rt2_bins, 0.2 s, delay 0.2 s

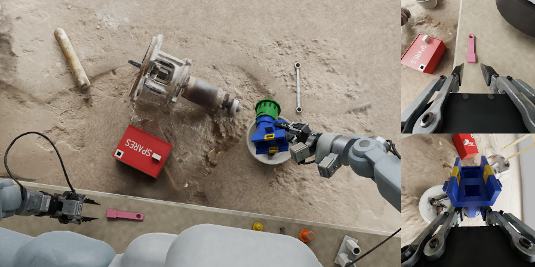R 428 -144 209, 31 70 -64, 56 41 72, 34. L 117 362 155, 1 -66 -75, -100 -3 1, 39. Camera 100 44 1551, 21 3 -98, 14 -99 0

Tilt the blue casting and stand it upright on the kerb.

0 147 119 117 134 111 114 255 128 128 128 128 128 128 155
